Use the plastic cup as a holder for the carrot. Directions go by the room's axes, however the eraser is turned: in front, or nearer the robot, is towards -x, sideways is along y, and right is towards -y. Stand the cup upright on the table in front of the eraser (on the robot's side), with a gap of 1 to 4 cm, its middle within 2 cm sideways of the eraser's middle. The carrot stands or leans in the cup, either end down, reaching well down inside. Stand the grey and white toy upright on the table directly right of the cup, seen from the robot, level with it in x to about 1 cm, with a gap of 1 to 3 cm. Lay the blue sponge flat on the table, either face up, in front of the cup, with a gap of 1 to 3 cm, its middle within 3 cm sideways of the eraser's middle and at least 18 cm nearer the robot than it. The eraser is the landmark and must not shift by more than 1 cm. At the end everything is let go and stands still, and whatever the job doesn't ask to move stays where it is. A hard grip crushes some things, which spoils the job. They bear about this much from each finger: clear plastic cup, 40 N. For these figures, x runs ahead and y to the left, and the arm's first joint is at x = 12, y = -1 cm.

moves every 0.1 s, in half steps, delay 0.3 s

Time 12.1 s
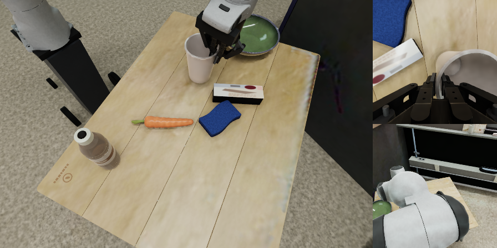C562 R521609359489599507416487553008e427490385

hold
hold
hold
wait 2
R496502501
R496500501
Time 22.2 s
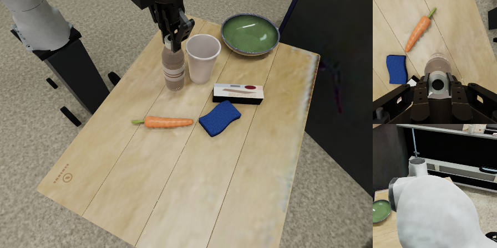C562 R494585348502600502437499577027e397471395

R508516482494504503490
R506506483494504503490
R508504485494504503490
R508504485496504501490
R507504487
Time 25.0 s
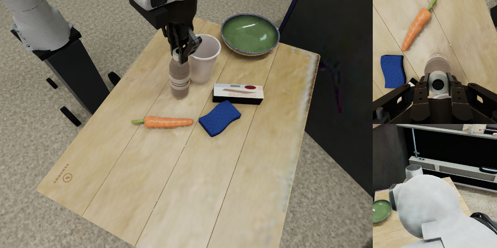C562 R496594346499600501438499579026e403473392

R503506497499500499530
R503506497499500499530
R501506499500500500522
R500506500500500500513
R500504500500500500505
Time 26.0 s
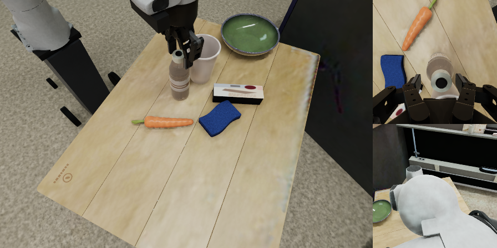C562 R497595346500600500438500579057e403474392

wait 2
R497480500
R497462500
R476448492502510496500
R452436484505518490500
R430472475511538479500
R413514472517554468500
R409556459517562459500
R411580449517564457500
R418592434515560461500
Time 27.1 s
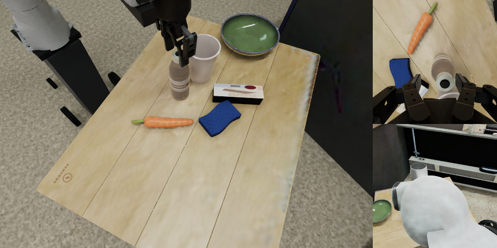C562 R493590341510600502452503587057e399472393

R429592421512556464500
R443588416508540473500
R457586414506528480500
R477568431503514489500
R496550446500506492500
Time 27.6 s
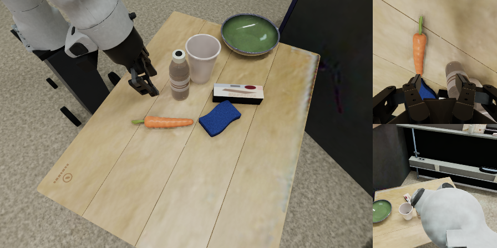C562 R478605328536593502491501600057e397472389

R514528465499500493500
R522512482499498493500
R523502492500498494500
R521498496500498494500
R519498496
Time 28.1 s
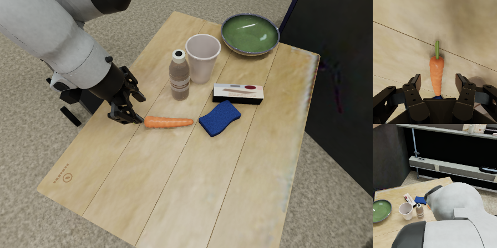C562 R472615318538592501498500600057e402476382

R516500496
R511502498
R507504496
R503504497
hold
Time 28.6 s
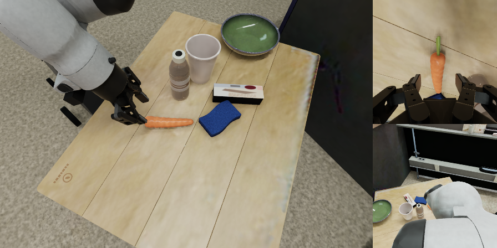C562 R474615318540592501498500600057e403477381

hold
hold
R500496503
R500496503
hold
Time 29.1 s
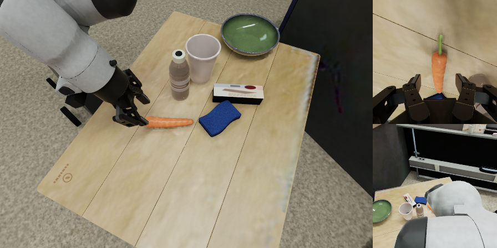C562 R474615318541591501498500600057e404478379

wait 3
R503512503
R506528503
R510554502
R514578498
R514582492
R513578488
R512564486
R510550485
R508532485
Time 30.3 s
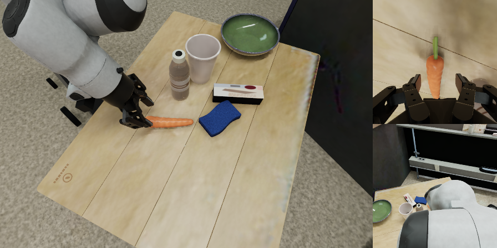C562 R476624320541591503497498600057e407481375

R505520485
R502512487496500501460
R500508489496500501460
R499508490496500501460
R497508491496500501460
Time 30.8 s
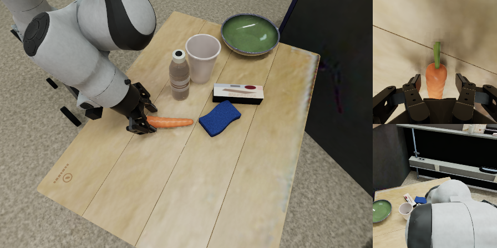C562 R478630319541591503497498600053e411485371

R499508493496500501465
R499508496497500503469
R499508496499500501470
R497508497499500501470
R499508499
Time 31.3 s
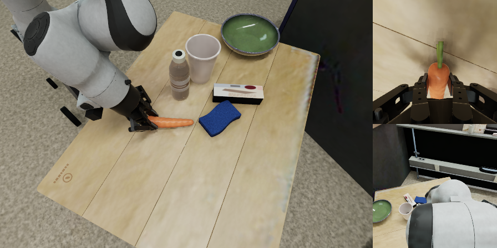C562 R478630318541591502497500600030e411485371

R497508500
R497508500
R497508500
R497486500
R497464500
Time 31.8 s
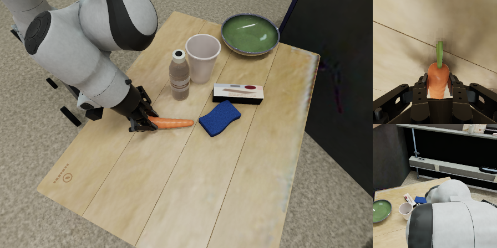C562 R478630318541591501497500600030e411485372

R501420501500500506490
R504378504498498507490
R515360519495492518490
R514368539492488524490
R517380556491484534490
R507406560492486535490
R511400564487484545490
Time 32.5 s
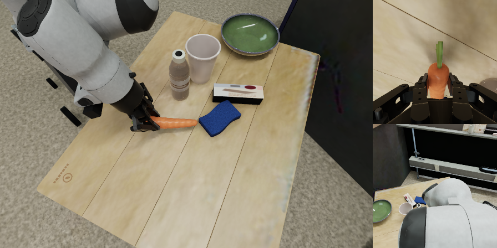C562 R482617314534594498491506599030e409481377

R500420550490490537490
R514398547483486546490
R527376549479482553490
R539352554474480560490
R549342558468478566490
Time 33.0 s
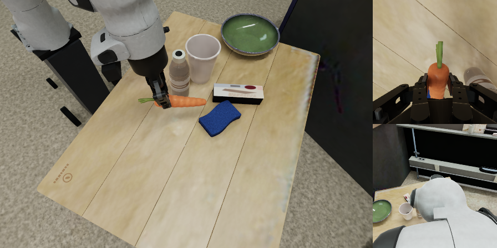C562 R489603323513599492474511596030e407476388

R551344557464474570490
R548362559460472574490
R551382560455470578490
R549412569452470581490
R550432576451468582490
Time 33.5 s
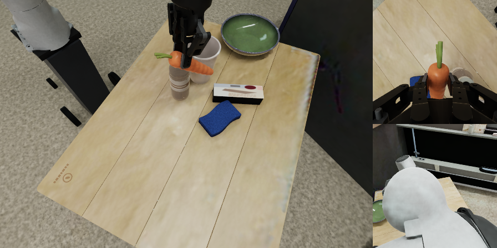C562 R500578336478594474448511584030e411477396

R547454591458474567490
R545464600466482551490
R530466579475492532490
R517460553480498519490
R504452516484504509490
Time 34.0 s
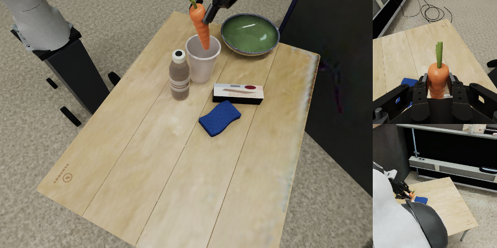C562 R510571357451569447426500567030e427487404

R495446491487506504490
R489444480489508502490
R486446480489506502490
R486450483489506502490
R486452485489506502490
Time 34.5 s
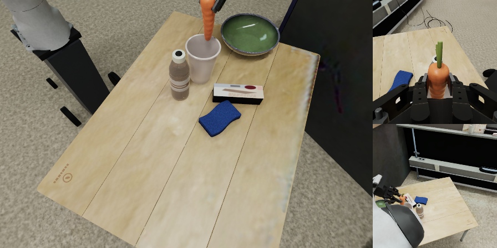C562 R514572366448564442424497565030e435493409

R488460490490504501490
R490472493493504501490
R492484497
R493492498
R494496500
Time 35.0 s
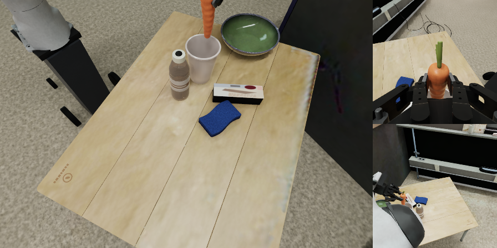C562 R513567364446561441425499567030e435493409

R496498501
R497498503
R497500503
R497500503
R496502501
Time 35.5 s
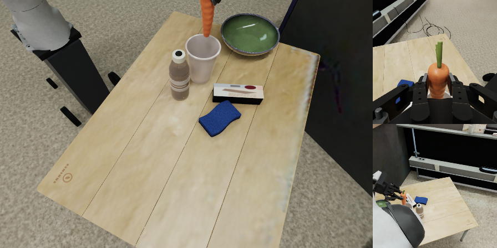C562 R512566363446560441426499567030e435493409

R496502501
R496502498
R496502498
hold
hold
hold
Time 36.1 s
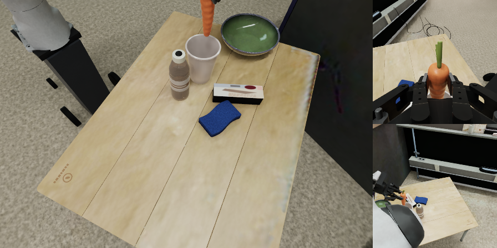C562 R512566364446560441426500567030e435493409

hold
hold
hold
R501524501
R503546500
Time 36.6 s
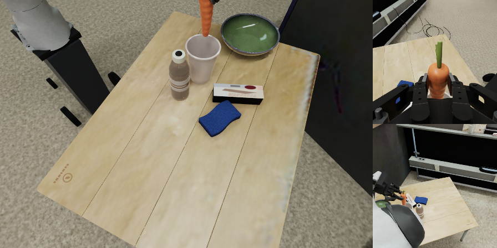C562 R512566364445559441426499568030e435493409

R504588502
R506622500
R507646502
R508660500
R508644500
R510622499
R511594500
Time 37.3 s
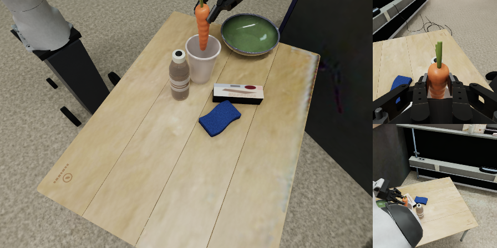C562 R511583364446559439425500566030e437496409

R513572502504502496490
R513548502504502496490
R513530502504502496490
R511520503506502497490
R511518503506502497490
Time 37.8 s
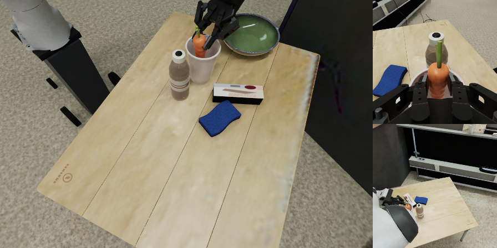C562 R510600363446558439425500566030e442502409

R511516503506502497490
R511516503506502497490
R510516502
R507512502
R507510502
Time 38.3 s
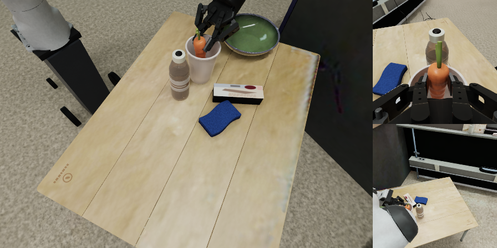C562 R511601364447559439425500566030e442503409

R507506502
R507502502
R506500500
hold
hold
